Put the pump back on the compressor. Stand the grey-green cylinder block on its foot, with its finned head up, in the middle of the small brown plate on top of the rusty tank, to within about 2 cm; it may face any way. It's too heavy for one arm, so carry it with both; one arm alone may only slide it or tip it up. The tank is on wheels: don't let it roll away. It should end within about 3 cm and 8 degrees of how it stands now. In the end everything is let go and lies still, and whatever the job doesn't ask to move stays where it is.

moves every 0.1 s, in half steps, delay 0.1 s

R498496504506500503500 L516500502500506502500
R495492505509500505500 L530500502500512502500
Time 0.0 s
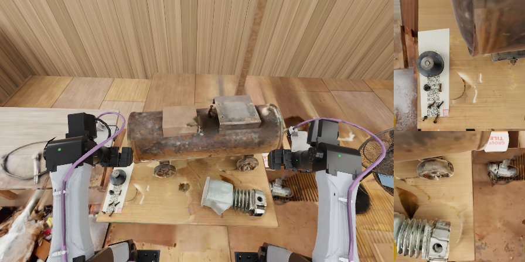C551 R583641337503588548600499496093 L434642339500588548600500499093

R491484511519500512500 L558500503498524504500
R486474516528500518500 L576500504497532506500
R486470512526500515500 L558500501497524506500
R482460514532498516500 L559502499497524506500
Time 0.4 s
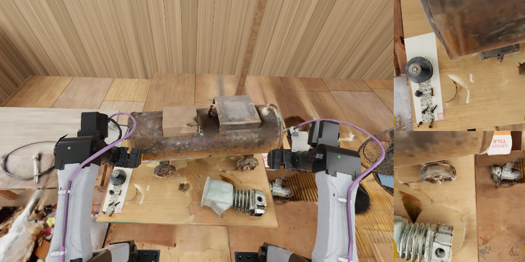C551 R583642338500586551600503496093 L444643340506588547599501486093

R480454516536498519500 L563504498495526507500
R480456514534498518500 L571504497495528507500
R478450513538496521500 L575506496495530507500
R476446515540494521500 L573504493497530508500
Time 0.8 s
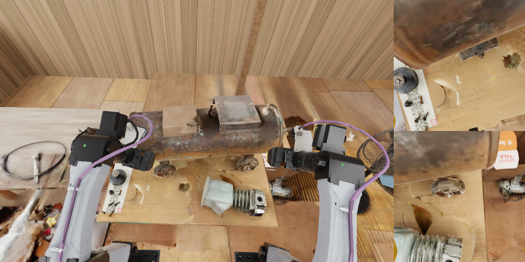C551 R581638340495579561599510496093 L455644340511589544595503470093

R478448513538494519500 L567500493497528508500
R474442513540490519500 L571502493497528508500
R474438511542490519500 L575504496497530508500
R475440507540490517500 L571504495499528508500
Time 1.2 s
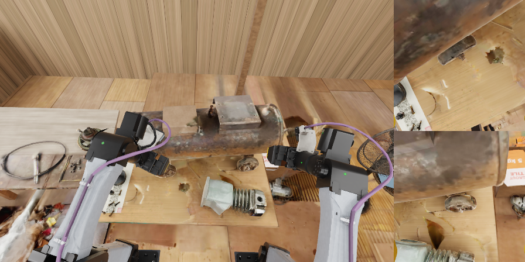C551 R580634341488569572598518500093 L468646339516590540588505454093

R473436505540488515500 L571504493499530508500
R471432502542486516500 L573504495501530508500
R474434501540486515500 L573502497503530506500
R472434494541484513500 L575506497503532506500
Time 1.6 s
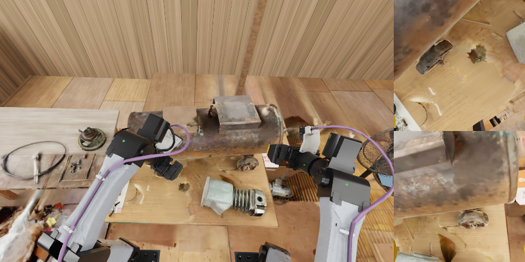C551 R577628341481556580597524506093 L480649337519592533579506439093

R469430492541482511500 L579508498505534507500
R469432490541480511500 L576506502505534507500
R466432486541478509500 L581508500505534507500
R464432479541478507500 L582510502507534505500
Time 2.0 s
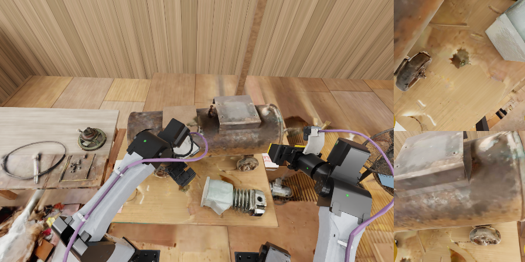C551 R575622340474543587595528515093 L492653335520594528567507426093

R465434477539478507500 L581512500507534505500
R463434473540476505500 L581516498505536505500
R462434469540474503500 L583520498505536505500
R460440467538474501500 L581520498506536503500
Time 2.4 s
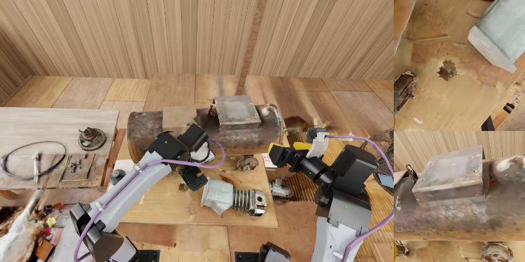C551 R572616338466528590592529526093 L504658333521595523553508416093

R456442462536472499500 L583524495506538503500
R455444456537472497500 L583526495506538503500
R457450456535472496500 L581524494504536502500
R454456450535470494500 L579530494504538502500
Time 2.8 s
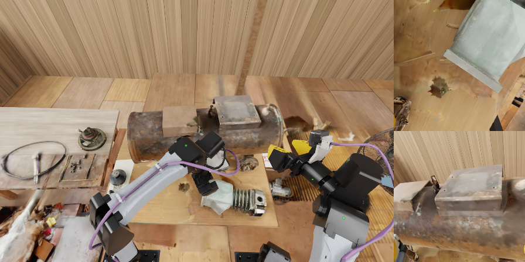C551 R567611334458515589589524538093 L516664331521596519538510408093

R451458445533468492500 L582534492504538501500
R454462448529470492500 L572528489502536500500
R452468448528470489500 L574532487500536500500
R453476446526470487500 L578536486500538498500
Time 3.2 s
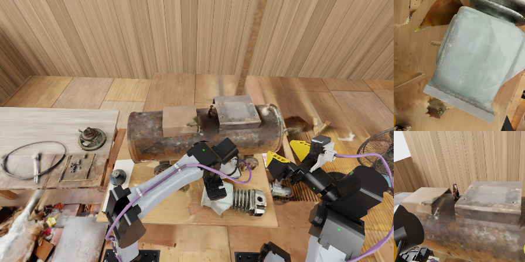C551 R562606327448504585585516551093 L525671329520597515522511403093

R461482455522476489500 L566528486499532496500
R469486460517480490500 L567536482496534498500
R472490466513484492500 L565536482496534498500
R476494471511486493500 L560528486497530496500
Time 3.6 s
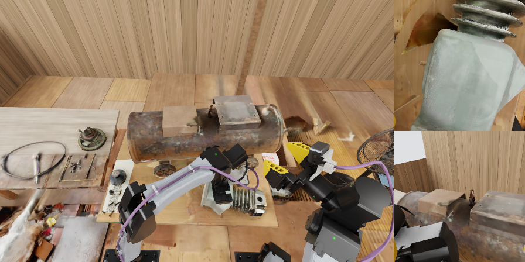C551 R558604322440498580580507560093 L533678328520597511508510401093

R481494477507490495500 L555530483497530496500
R488496484504492497500 L548524484497526496500
R492496487 L546520486497524496500
R491496489 L544518485497522496500
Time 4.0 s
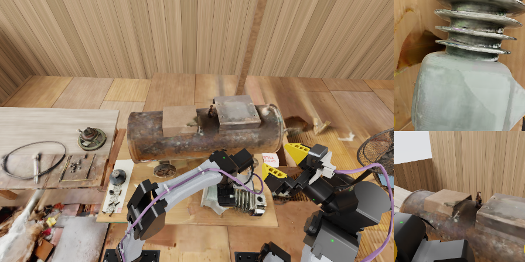C551 R556604320437497578578504563093 L539684326520598508497509400093

R493498491 L538514487497520496500
R493498491 L532510486497518496500
R493498491 L530510488497516496500
R493498491 L530510486497516496500
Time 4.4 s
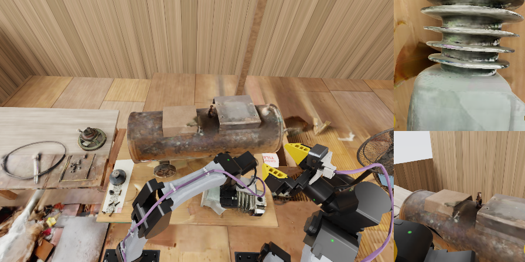C551 R556604320437497577577503563093 L542687326520598506490509401093

R493498491 L530512486497516496500
R493498491 L530512486495516495500
R493498491 L526508487495512495500
R495498493 L524504489496510498500
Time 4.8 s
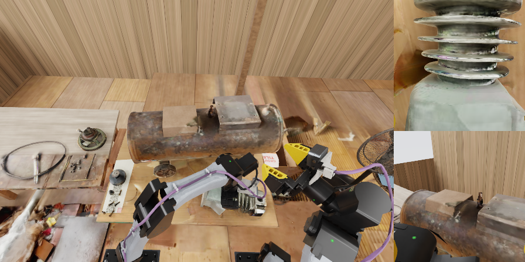C551 R556603319436497577577503564093 L544689325521598505486508401093

R499500496 L520500488497508496500
L520498488497508496500
L516500488496508498500
L516500488496508498500
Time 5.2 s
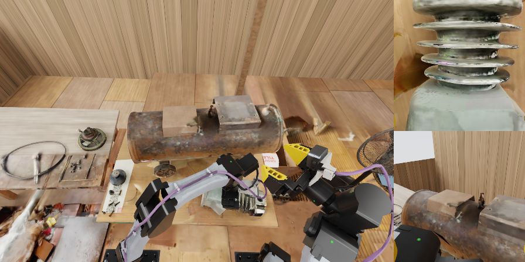C551 R555603319436497576576502564093 L545689325521598505485509401093

L516500488496508498500
L516500488496506498500
L515500490496506498500
L513500490496506498500
L513500490496506498500
L513500490496506498500
L513500490496506498500
L513500490496506498500
L513500490496506498500
L511500491496504498500
L505500495
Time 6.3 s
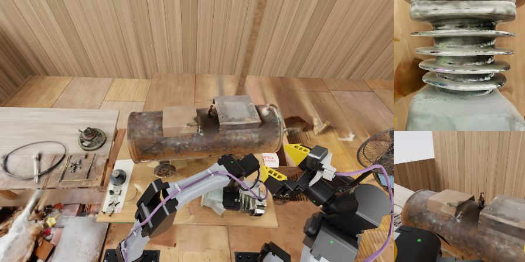C551 R555603319436497577577503564093 L546689324522597504483508402093

hold
hold
hold
L504508499499502504500
L506516499499500506500
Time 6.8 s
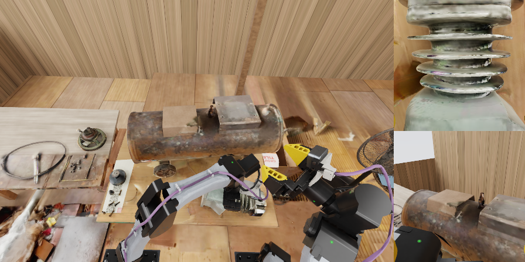C551 R555603319436497577577503564093 L546689324523597503483507402093

L510530497500500512500
L509540495502498516500
L508546497503498521500
L502546502505496521500
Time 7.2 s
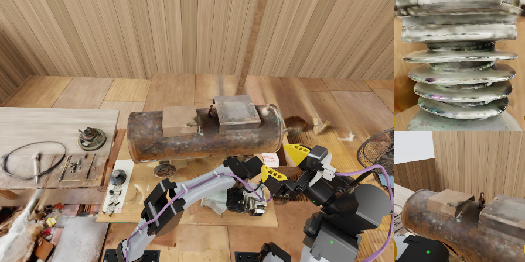C551 R555603319436497577577503564093 L551693323521598503481507402093

L495540505505492521500
L487534504506492519500
L485528504504490517500
L485524504504492513500
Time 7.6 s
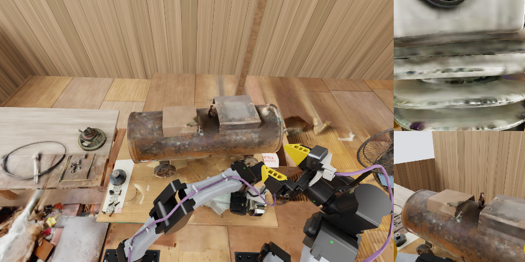C551 R555603319436497577577503564093 L553700323516599503479507403093

L487522506505490511500
L487518506503492510500
L487520506503492508500
L489524507503492508500
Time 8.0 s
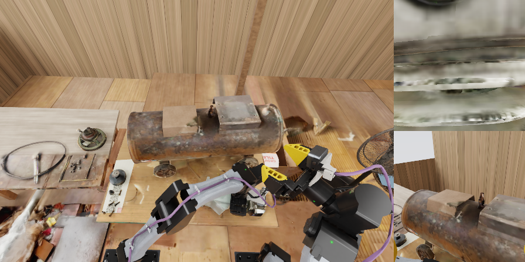C551 R555603319436497577577503564093 L553702323514599503479506402093

L489520507505492507500
L487520506503492508500
L487518504503492508500
L485518504503492508500
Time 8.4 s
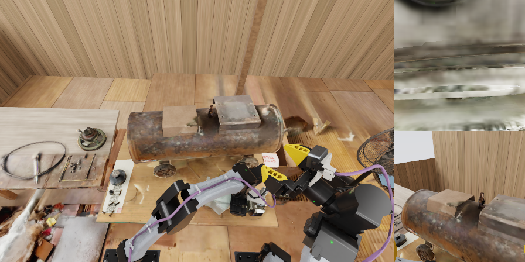C551 R555603319436497577577503564093 L553703323514599503479506402093

L487516504503492508500
L487514504503492506500
L487514504503492506500
L487514504503492506500
L485514504503492508500
L485514504503492508500
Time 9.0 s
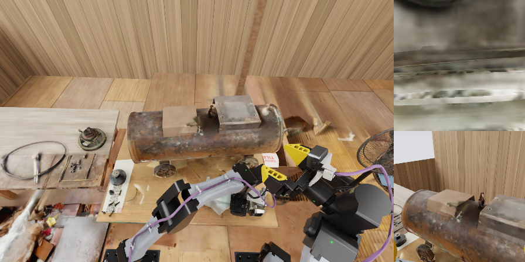C551 R555603319436497577577503564093 L553703323513599503479506402093

L485514504503494508500
L486514502503494506500
L488512502503494506500
L488512502503496506500
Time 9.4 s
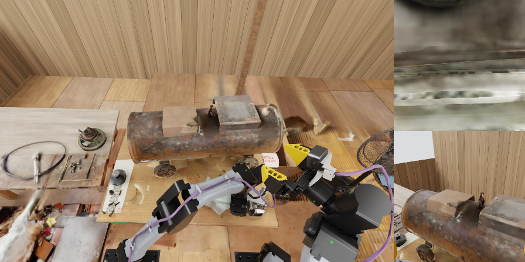C551 R555603319436497577577503564093 L553703323513599504480506402093

L488510502501496506500
L488510502501496506500
L488510502501496506500
L487510504503496506500
L488510502503496506500
L488510502501496506500
L488510502501496506500
L488510500501496506500
L488510500501496506500
L488510500501496506500
L492510501498496512500
L494510499495496520500
L498506502496496518500
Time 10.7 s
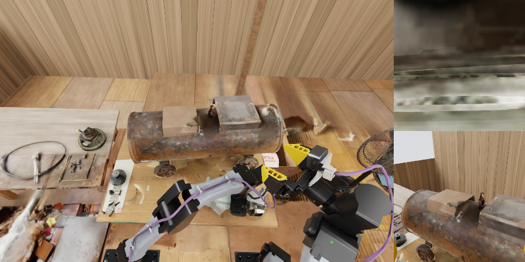C551 R555603319436497577577503564093 L554704323511599504481506402093

L492498501498496512500
L484502500499496510500
L485502504501496506500
L485502504501496508500
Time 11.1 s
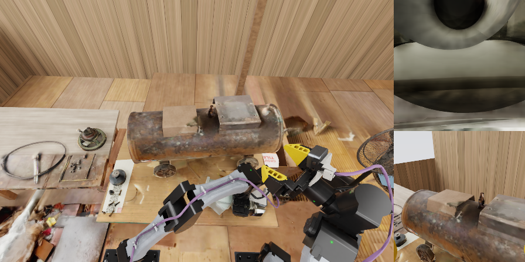C551 R555603319436497577577503564093 L555705323508600502481504402093

L485502504501496508500
L486502502501496508500
L485502504501496508500
L485502504501496506500
L485502504501496508500
L485502504501496508500
L486502502501496508500
L486502502501496506500
L485502504501496508460
L485502504501496508460
L485502504501496506460
L485502504501496506460
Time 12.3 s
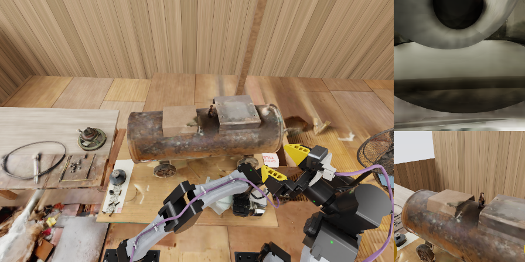C551 R555603319436497577577503564093 L555705323508600502481504402092

L485502504501496506460
L494500503503514504490
L500500500504530502490
L500492500506542501490
L500484500508552499490
L508448469508552485490
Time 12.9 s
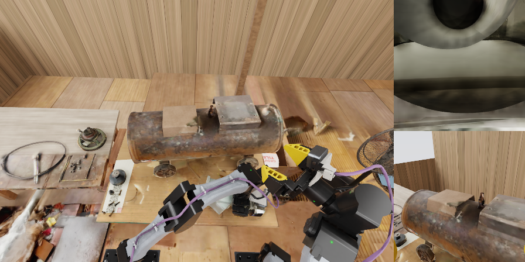C551 R555603319436497577577503564093 L555705323508600502477504403092

L514410435506548469490
L528366435507528461490
L533366448505520462490
L553322466504498452490
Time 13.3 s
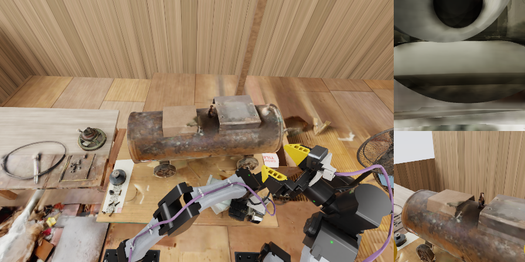C551 R555603319436497577577503564093 L554705318510599502463506407091

L549322482504494452490
L546324490506492452490
L545324496506494452490
L543326495508496453490
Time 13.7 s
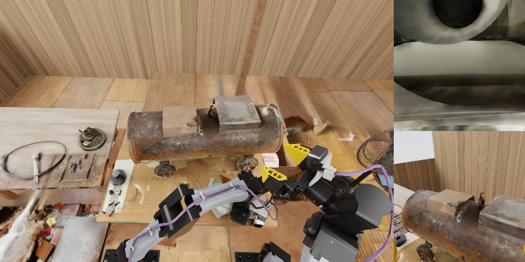C551 R555603319436497577577503564093 L555704315511599501463505407091

L543326495508498453490
L543326495508498453490
L543328495508498453490
L543328495508498453490
L543328495508498453490
L543328495508498453490
L543328495508498453490
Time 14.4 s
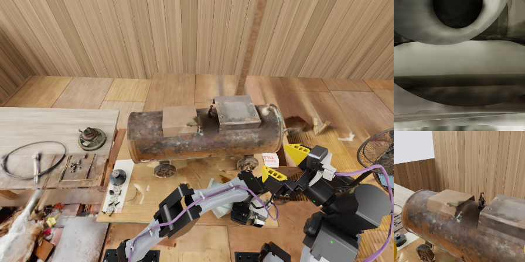C551 R555603319436497577577503564093 L555704315511599501464505407091

L541330495508500455490
L537336497510502457490
L500500500500500500490
L500500500500500500490
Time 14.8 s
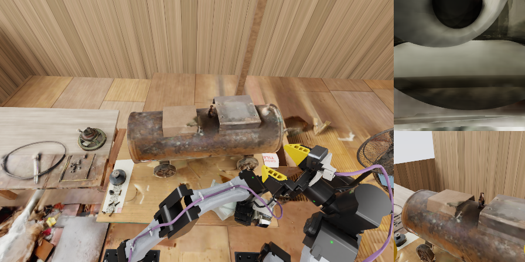C551 R555603319436497577577503564093 L559701313517599497466503406091

L495506509
L495504511
L495502511
L493504509
L496460532501484492490
L501416557504468486490
L523376575510464471490
